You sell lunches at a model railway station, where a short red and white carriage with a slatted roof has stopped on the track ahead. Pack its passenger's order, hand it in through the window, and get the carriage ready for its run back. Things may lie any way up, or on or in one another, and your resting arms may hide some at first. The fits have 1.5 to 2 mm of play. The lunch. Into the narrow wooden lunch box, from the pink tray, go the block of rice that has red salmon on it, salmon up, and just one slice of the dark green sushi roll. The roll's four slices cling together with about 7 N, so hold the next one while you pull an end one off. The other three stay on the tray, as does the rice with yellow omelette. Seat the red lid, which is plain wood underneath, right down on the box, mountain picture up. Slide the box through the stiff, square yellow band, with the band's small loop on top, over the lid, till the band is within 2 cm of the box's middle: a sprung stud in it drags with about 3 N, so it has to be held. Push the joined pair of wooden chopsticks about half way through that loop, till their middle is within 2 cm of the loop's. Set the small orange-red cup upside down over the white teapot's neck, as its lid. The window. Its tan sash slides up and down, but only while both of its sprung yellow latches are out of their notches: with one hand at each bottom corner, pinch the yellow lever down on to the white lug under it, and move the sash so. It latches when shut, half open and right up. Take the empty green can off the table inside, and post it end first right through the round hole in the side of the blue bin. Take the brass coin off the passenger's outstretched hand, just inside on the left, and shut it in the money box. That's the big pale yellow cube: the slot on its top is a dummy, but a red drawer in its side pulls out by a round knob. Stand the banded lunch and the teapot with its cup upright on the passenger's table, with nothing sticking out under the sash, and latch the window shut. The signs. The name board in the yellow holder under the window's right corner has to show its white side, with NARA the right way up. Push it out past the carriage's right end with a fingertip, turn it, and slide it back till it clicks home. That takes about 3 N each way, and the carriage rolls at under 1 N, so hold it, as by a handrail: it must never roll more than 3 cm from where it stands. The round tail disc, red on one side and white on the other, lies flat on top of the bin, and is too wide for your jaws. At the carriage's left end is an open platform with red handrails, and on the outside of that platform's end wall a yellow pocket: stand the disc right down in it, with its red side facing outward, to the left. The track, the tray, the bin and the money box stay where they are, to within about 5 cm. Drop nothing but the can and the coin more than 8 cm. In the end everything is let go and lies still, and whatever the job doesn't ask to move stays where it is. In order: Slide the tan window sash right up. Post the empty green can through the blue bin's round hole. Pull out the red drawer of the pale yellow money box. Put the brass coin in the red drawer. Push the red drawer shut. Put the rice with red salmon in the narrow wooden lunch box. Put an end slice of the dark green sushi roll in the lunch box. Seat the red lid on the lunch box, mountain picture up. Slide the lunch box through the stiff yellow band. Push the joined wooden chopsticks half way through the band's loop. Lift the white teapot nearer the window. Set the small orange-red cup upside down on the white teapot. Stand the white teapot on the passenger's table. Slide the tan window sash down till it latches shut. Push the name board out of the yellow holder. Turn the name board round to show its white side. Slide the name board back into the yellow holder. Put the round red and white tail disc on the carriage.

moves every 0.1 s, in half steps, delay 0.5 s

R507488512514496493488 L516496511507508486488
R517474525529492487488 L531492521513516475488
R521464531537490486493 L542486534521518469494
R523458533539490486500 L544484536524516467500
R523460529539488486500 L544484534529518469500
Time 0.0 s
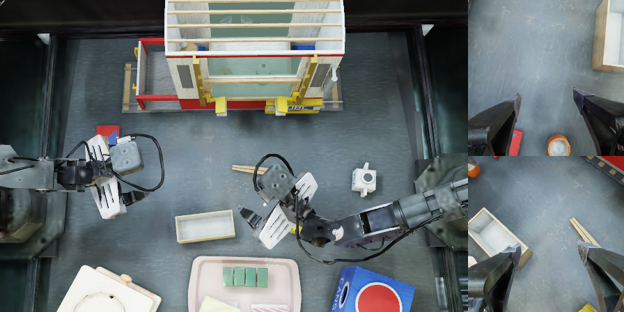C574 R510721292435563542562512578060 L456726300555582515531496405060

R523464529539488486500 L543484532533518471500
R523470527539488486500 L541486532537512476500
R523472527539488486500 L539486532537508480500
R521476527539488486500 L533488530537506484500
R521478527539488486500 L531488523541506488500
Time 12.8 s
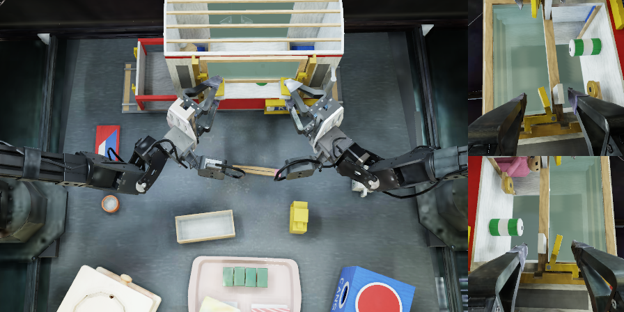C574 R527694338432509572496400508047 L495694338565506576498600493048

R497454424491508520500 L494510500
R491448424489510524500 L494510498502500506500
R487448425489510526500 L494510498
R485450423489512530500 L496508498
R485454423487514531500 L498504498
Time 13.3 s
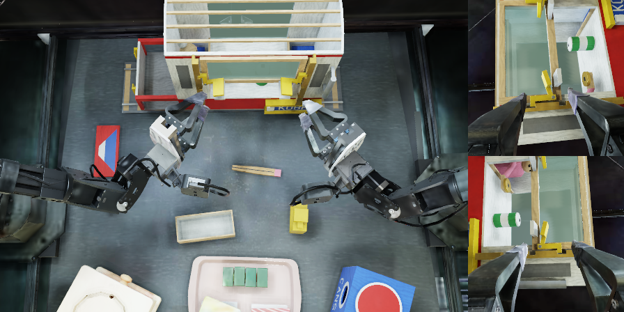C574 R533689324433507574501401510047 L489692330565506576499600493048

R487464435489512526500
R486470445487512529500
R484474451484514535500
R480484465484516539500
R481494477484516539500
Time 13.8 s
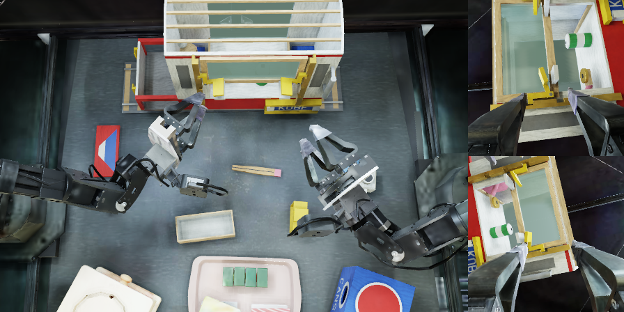C574 R533679309440500580521403516047 L488693330565507576498600493048

R480502489484518539500
R482506499482518539500
R480510505482520539500
R480510509482520539500
R480510509484520541500
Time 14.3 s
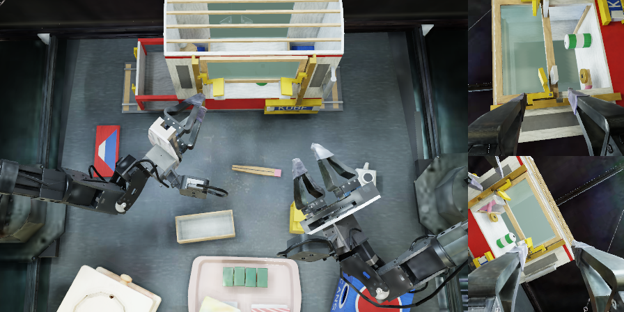C574 R530674301451495587546414522047 L488693329565507576497600494048

R480510507484518541500
R481516517484520539500
R481522525482520539500
R482534543484518537500
R483540555486516533500
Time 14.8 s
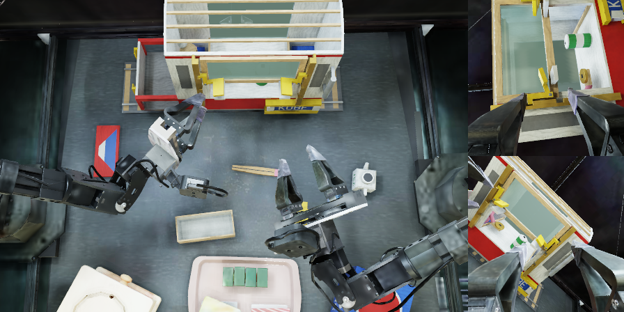C574 R527676301466495594573435523047 L488693329565507576497600494048

R484536549489512526500
R484538551489510524500
R483542555489510524500
R483548561489510524500
R488532545493508516500
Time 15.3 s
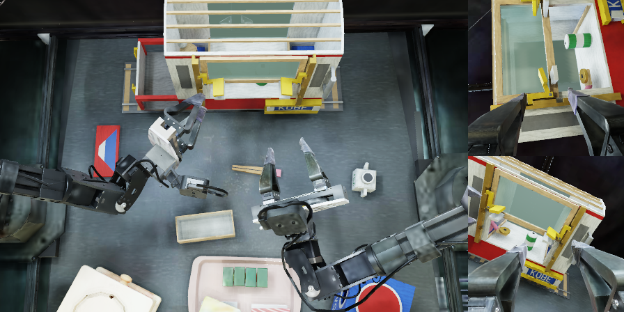C574 R524682308481498598591462517047 L488693329565507576497600494048

R486532543493506514500
R486538547493506518500
R483544555493506520500
R486532547495506514500
R488526540496504510500
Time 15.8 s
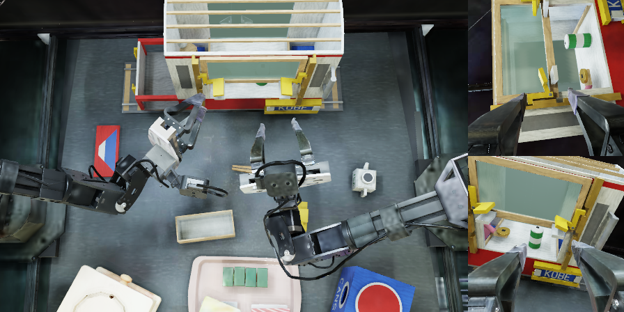C574 R522692320491504600597480510047 L488693329565507576497600494048

R487522531496502510500
R487520531498502510500
R489516528498502508500
R489510522498502508500
R487506515498500508500
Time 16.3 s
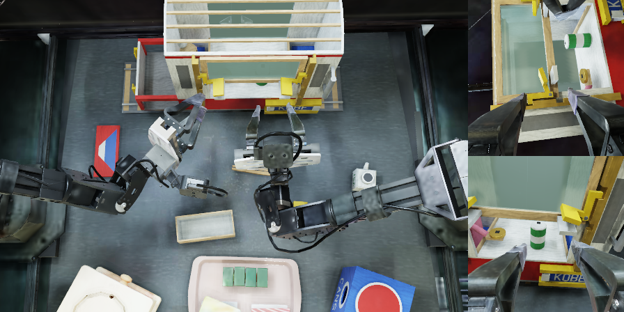C574 R521700331496508600599491505047 L488693329565507576497600494048

R489506514500500506500
R489506514
R489504514500500506500
R491504514500502506500
R490502510
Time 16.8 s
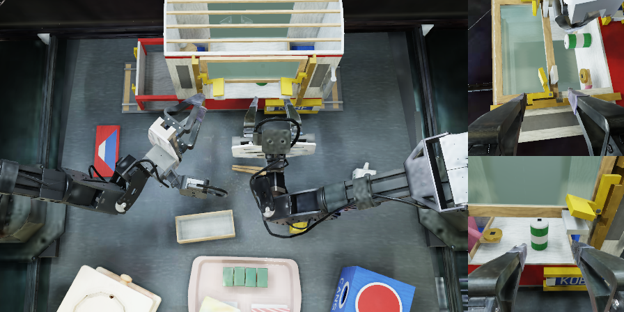C574 R520705337498510599600495503047 L488693329565507576497600494048

R490500504
R492496500
R490494500
R492496500
R492496500
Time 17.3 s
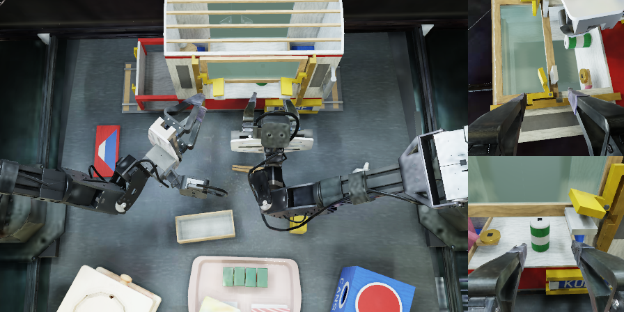C574 R520707340499510599600498501047 L488693329565507576497600494048

R492496500
R496498500
hold
hold
hold
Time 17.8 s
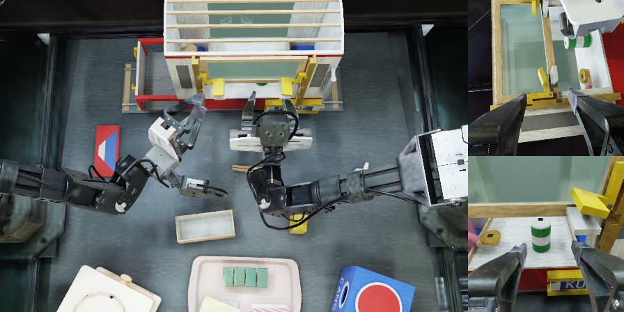C574 R519708341499510599600499501047 L488693329565507576497600494048

R496502502
R490502506500498498500
R491506522
R492508536
R498506544500502500500
R498504542
R500504538
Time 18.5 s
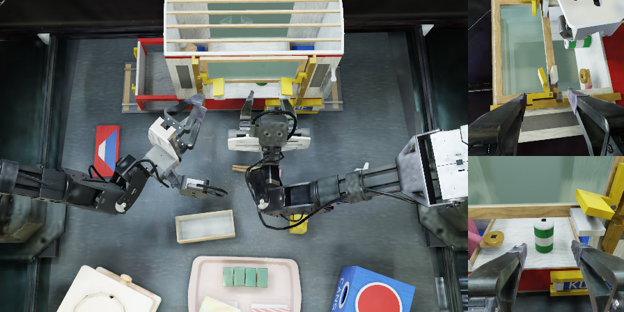C574 R518707341498510599600500502047 L488693329565507576497600494048

R499504524
R499502520
R499502518
R499500518
R501502518
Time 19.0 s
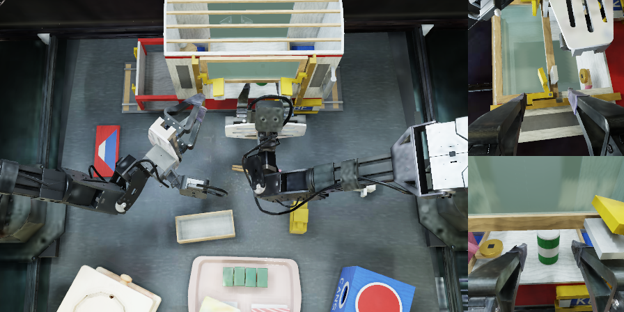C574 R517709348499510599600500502047 L488693329565507576497600494048

R499502518
R499502516
R499500512
R502502506
hold
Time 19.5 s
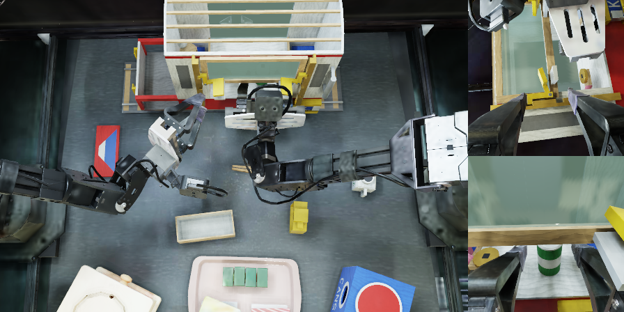C574 R517709353498510599600499502047 L488693329565507576497600494048

hold
hold
hold
hold
hold
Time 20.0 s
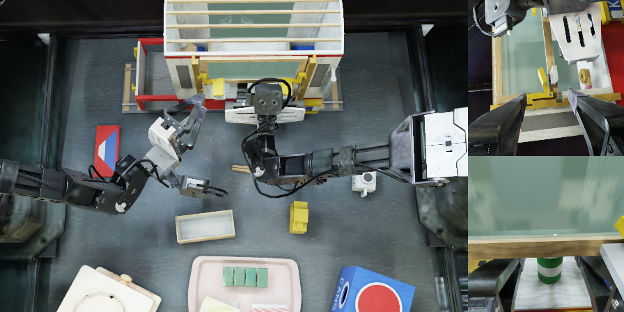C574 R517710355498510599600500502047 L488693329565507576497600494048

R500500500500500500460
R500498500500500500460
R500500500500500500467
R500500500500500500472
R500500498500500500472
R498498498500500502472
R501490478
R500482456
R499482430
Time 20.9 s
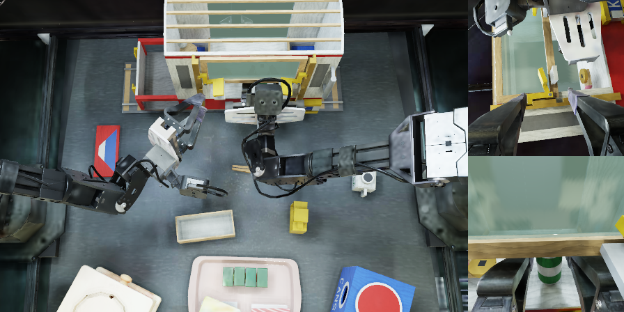C574 R517710355498510599600500502029 L488693329565507576497600494048

R498482412
R498486406
R501486436
R501488438496498500490 L513510487496510504500
R505488432494498500490 L529520473490518508500
R504488418494496500490 L538526466486522509500
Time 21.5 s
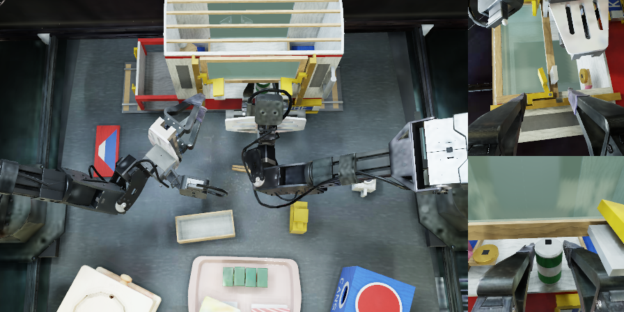C574 R517709349500510599600499500029 L488693329565507576497600494048

R504490406486488495490 L540530456481526511500
R508494410480486489490 L544530448481530513500
R511494432482488489490 L536516456486524507500
R515500433479484485490 L536514452486526507500
R519506427473480481490 L537518442481530511500
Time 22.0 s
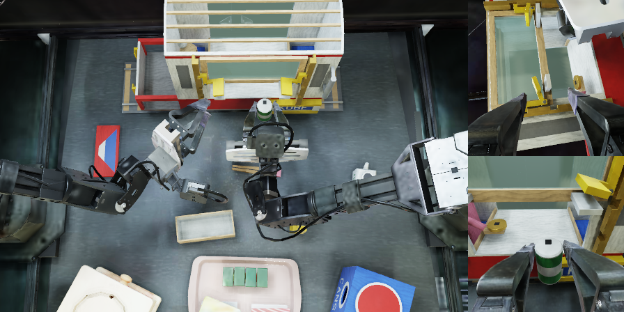C574 R518709334499512599600498501029 L491696327569512571493599490048

R515502443479484487490 L528508455488522507500
R515506441479484485490 L524508451488522509500
R521510437475482481490 L527516441483528513500
R522514423469476477490 L525522427481534517500
R522514415465474478490 L520522423481534519500
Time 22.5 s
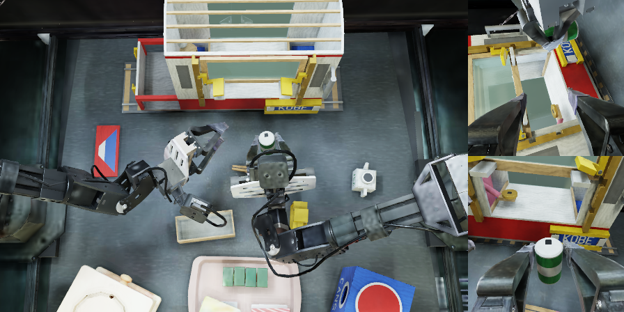C574 R518709319492524597599491510029 L497704319578527556480596482048

R522516421465476476490 L511524424483534521500
R523518425467476476490 L507520424483534521500
R521518427465476478490 L499518424485534521500
R521518429467476478490 L491518426485534521500
R523520429465476476490 L485514425485534523500
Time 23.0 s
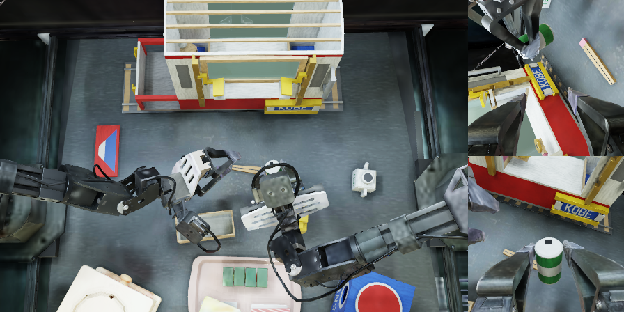C574 R521711303483546587594480529029 L502712305583545532461589476048

R523520427465476476490 L481512427487534523500
R521518425465476478490 L475508427487534523500
R519514425465476478490 L473506429487534523500
R516514423465476480490 L467502430485534523500
R516512423463478480490 L461502434485534523500
